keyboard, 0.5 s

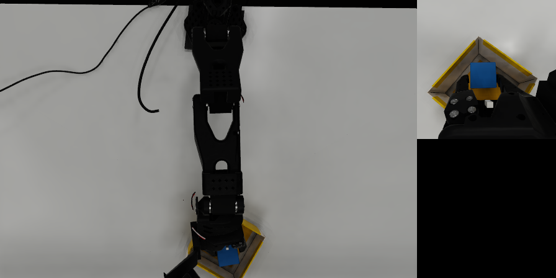R 32 583 -174, 2 78 -62, -99 -7 -12, 37. Camera 627, 1 100 2, 100 -1 0

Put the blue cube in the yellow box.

> r50 w5 k4 z6
